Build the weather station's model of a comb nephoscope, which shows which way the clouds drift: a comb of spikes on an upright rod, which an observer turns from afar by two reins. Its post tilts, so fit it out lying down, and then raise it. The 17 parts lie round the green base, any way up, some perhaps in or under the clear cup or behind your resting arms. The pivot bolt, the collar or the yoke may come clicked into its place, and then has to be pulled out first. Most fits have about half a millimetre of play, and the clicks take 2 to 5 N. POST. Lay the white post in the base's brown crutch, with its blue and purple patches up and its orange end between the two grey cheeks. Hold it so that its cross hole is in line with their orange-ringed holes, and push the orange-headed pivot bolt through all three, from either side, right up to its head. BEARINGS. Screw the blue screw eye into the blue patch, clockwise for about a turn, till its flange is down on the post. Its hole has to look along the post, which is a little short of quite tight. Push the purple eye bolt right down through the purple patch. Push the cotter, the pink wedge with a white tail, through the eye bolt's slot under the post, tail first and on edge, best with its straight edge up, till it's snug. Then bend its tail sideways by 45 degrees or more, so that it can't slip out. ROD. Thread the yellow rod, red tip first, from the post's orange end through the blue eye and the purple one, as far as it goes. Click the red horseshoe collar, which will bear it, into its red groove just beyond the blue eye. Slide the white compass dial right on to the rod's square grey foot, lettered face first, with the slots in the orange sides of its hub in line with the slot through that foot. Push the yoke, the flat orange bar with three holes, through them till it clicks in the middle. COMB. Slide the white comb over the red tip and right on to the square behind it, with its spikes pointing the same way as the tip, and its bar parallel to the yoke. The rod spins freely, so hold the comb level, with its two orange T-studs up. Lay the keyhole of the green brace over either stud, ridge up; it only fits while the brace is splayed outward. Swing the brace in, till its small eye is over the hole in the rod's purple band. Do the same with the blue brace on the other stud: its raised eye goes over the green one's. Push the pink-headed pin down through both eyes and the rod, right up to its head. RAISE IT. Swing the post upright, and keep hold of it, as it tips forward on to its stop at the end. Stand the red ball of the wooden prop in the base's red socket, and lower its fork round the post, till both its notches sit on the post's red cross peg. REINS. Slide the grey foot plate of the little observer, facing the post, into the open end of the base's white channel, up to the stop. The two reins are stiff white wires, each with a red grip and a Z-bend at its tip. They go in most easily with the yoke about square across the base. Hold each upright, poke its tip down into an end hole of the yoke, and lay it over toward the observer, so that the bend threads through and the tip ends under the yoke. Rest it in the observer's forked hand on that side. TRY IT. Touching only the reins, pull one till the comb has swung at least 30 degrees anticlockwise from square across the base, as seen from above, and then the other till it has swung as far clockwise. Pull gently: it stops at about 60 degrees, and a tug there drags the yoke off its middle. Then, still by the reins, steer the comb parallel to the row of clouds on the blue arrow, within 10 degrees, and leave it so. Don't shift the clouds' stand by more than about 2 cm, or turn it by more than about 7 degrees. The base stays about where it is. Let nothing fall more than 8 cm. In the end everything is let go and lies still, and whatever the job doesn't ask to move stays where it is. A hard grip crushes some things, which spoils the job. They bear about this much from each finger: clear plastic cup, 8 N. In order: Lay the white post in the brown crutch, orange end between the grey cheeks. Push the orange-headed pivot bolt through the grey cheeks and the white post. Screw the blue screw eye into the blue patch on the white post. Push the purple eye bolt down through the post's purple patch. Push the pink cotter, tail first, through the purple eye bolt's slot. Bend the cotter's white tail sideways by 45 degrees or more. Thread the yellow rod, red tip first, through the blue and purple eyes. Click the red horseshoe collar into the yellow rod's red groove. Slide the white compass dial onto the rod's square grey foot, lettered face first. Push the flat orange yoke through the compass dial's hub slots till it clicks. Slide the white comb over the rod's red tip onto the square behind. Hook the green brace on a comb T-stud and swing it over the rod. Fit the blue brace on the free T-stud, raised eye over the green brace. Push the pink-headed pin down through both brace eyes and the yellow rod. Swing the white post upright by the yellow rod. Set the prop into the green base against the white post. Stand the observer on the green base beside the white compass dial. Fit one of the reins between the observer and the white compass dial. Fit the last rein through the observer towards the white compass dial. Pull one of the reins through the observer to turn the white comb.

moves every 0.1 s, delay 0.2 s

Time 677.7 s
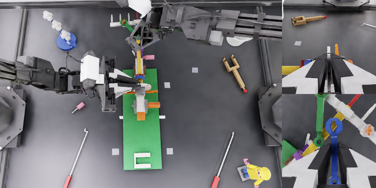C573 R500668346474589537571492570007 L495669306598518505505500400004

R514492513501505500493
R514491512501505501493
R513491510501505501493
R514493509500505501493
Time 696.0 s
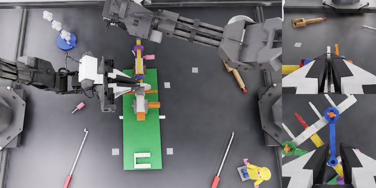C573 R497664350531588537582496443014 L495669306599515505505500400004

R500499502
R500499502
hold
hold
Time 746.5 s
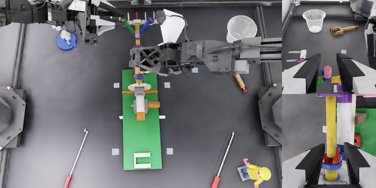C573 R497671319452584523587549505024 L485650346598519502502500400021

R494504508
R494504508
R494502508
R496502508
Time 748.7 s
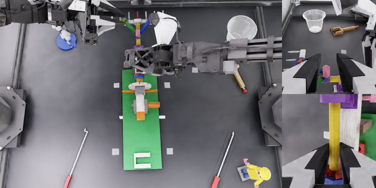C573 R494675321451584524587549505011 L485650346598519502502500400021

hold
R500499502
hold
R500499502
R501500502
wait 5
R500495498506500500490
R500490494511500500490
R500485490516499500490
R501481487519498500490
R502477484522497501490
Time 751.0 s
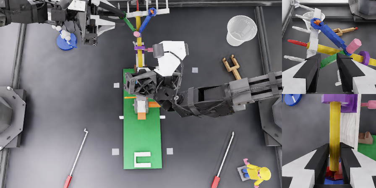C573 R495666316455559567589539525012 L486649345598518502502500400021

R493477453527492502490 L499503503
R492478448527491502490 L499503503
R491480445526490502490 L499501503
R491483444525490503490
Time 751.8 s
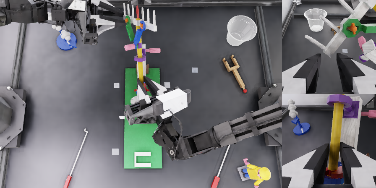C573 R496660305458514590590518540013 L485650346598519503503500400021

R497500448519491501490 L502498497
R497502453514491500490 L501498498
R497504456511491500490 L501499498
R498505457510491500490 L501499498
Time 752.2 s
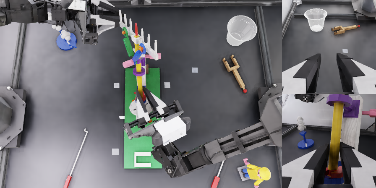C573 R495658299458492590590508543013 L485650347598519503503500400021

R498506457510491499490
R499506459508491499490 L501498499
R499507460508491499490 L501499499
R500509461508491499490
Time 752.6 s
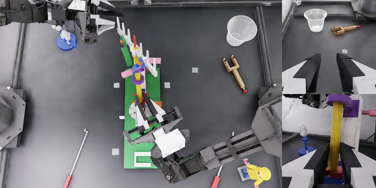C573 R495658295458482589590504544013 L485650346598519503503500400021

R500509461508491498490
R500508464506491498490
R500508466503491498490
R500508469501492498490
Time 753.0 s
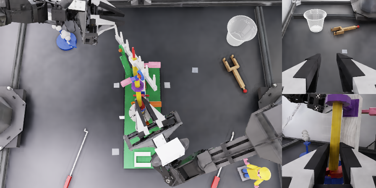C573 R494658293457474587589500545012 L485650346598519503503500400021

R501508470501492498490
R501508470501492498490
R501508471501492498490
R501507471501492498490
R501507471501492498490
R501507471501492498490
R501508471501492498490
R501507471501492498490
R501508471501492498490
R501508471500492498490
R501508471501492498490
R500500500500500500490
hold
R500500496
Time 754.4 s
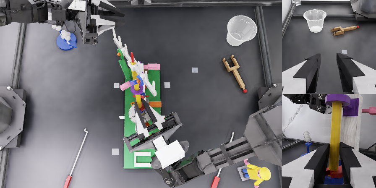C573 R494658292456473586589500545012 L485650346598519502503500400021

R501501494
R501501494
R501501494
R501501494501498500514
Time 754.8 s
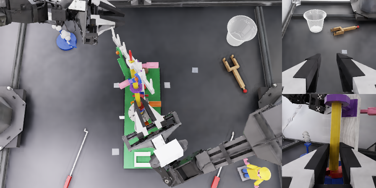C573 R494658293457473586590500544012 L485650346598519502503500400021

R501501494
R501501494500498500496
R501502494500498500488
R501501494500498500493
R500501494
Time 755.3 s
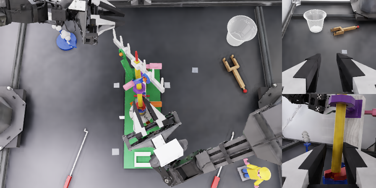C573 R494658293457473586590500544017 L485650346598519502503500400021

R500500494
R500501495
R500501495500499500506
R500500495500499500506
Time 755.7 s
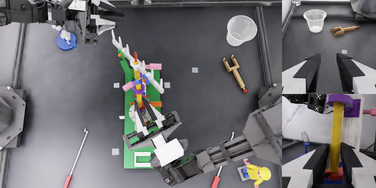C573 R494659293457473586590499544014 L485650346598519502503500400021

R500499495
R500500496
R500499496
R500499497
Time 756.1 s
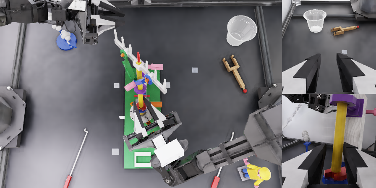C573 R494659293457474586590499544021 L485650346598519502503500400021

R502501492
R504502488
R506504483
R508505485
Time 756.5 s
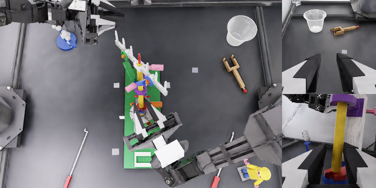C573 R494659291456474586589499545021 L485650346598519502502500400021

R508504494
R507504500499504501500
R506504502499504500500
R506504501500503500500
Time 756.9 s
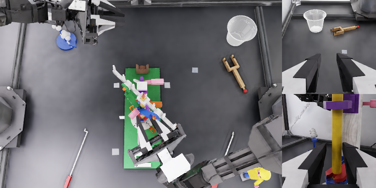C573 R496660284453473584588499548020 L485650346598519502502500400021

R505504500500503501500
R506504501500504501500
R506504500499504500500
R505503502499504500500
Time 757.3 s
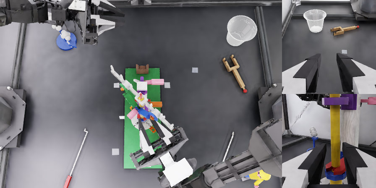C573 R498661281453473584588499548020 L485650346598519502502500400021

R503501505499503500500
R502501508499503500500
R501501508499504501500
R502501508499504501500
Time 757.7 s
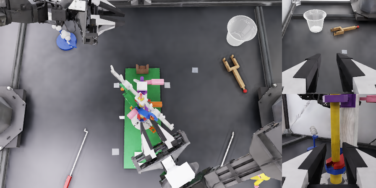C573 R498662280453473584588499548020 L485650346598519502502500400021

R502501509500504500500
R501501508
R500500506
R500500505
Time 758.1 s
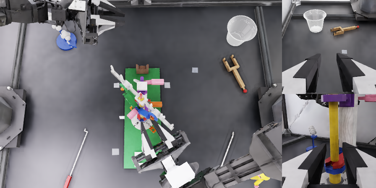C573 R499662280454473585588499547020 L485650346598519502502500400021

R500500503
hold
hold
hold
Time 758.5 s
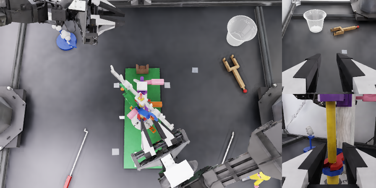C573 R499662281456473586589499546020 L485650346598519502502500400021

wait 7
R496495505
R493489508499499500500
R493489509
R495488508
R497489505
R498490504
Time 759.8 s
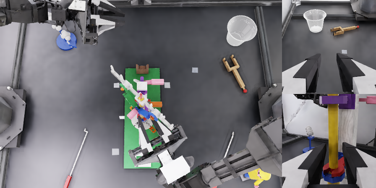C573 R497661284455474586589498546020 L485650346598519502502500400021

R499492503
R500493502
R500492500
R500493500
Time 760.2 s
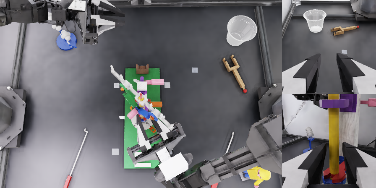C573 R496660285455474586589498546020 L485650346598519502502500400021

R500492500499500501479
R500492500499500501479
R500495500499500501489
R501496500499500501489
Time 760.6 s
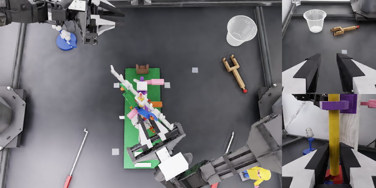C573 R496660285455474586589498546011 L485650346598519502502500400021

R501496500500500501489
R501497500
R500498499
hold
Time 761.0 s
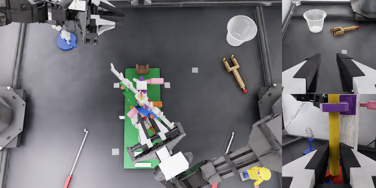C573 R496659285456475586589499546011 L485650346598519502502500400021

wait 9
R500500500500496501490
R500501500500492501490
R499500500499489500490
R499500500499488499490
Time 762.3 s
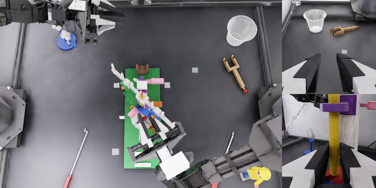C573 R496659285454474585588499548011 L485650346598519502502500400021

R499500500499488500490
R499500500500488500490
R499501500500488499490
R499500500500488499490
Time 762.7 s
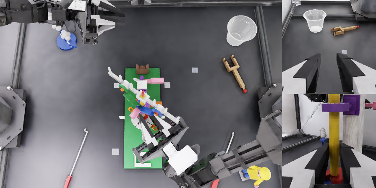C573 R496659285442474577580499560011 L485650346598519502502500400021

R499500500500487500490
R499500499500487500490
R499500499499487500490
R499500499499487499490
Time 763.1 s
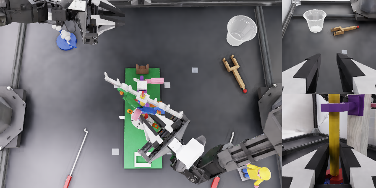C573 R496659285431474567570499571011 L485650346598519502502500400021

R499500499500487499490
R500500499500487499490
R500501499500488500490
R500501499500488500490
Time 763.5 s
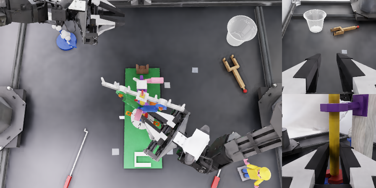C573 R496659285421474556558499582011 L485650346598519502502500400021

R500501500500488499490
R500500500500488499490
R500500499500489500490
R500501499500489500490
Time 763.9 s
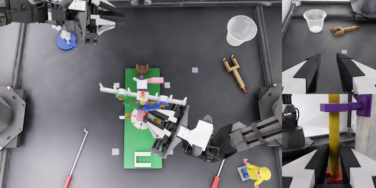C573 R496659284413474543544499590011 L485650346598519502502500400021

R500501500500489499490
R500501500500489499490
R500501500500494499490
hold
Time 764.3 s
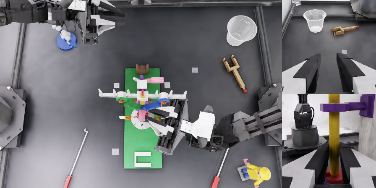C573 R496659284408475530531500595011 L485650346598519502502500400021

hold
hold
hold
hold
